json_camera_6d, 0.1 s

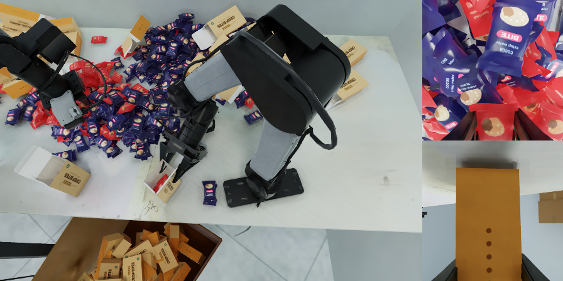R -100 78 548, -49 86 13, 82 51 -25, 40. L -355 -99 630, 12 30 95, -85 52 -6, 29. Camera 599, -1 -44 -90
{"right": {"position": [-0.100, 0.078, 0.548], "rotation": [0.282, 0.016, 0.959, 0.824, 0.509, -0.251], "gripper": 0.040}, "left": {"position": [-0.355, -0.099, 0.630], "rotation": [0.508, 0.801, -0.316, -0.853, 0.518, -0.058], "gripper": 0.029}}

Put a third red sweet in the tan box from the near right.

{"right": {"position": [-0.099, 0.079, 0.550], "rotation": [0.286, 0.016, 0.958, 0.823, 0.508, -0.254], "gripper": 0.039}, "left": {"position": [-0.358, -0.104, 0.603], "rotation": [0.508, 0.796, -0.329, -0.853, 0.519, -0.064], "gripper": 0.018}}
